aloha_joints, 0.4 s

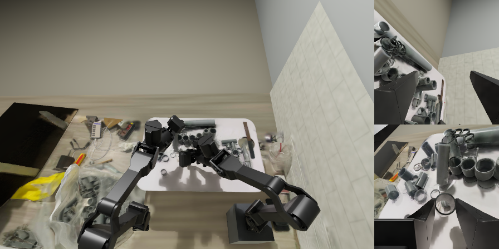R joints 42 79 37 3 -5 29, 271 32 94, 52 58 -63, 40 -81 -42, 23. L joints -19 65 40 1 11 -64, 340 79 194, 78 -47 -40, 14 -49 86, 67. Camera -114 30 914, 54 1 -84, 0 -100 -2
[-0.329, 1.135, 0.690, 0.017, 0.198, -1.124, 0.77, 0.734, 1.373, 0.647, 0.045, -0.085, 0.508, 0.26]

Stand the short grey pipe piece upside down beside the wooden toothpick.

[-0.380, 1.114, 0.593, 0.147, 0.228, -1.305, 0.72, 0.669, 1.279, 0.565, 0.126, -0.131, 0.765, 0.22]
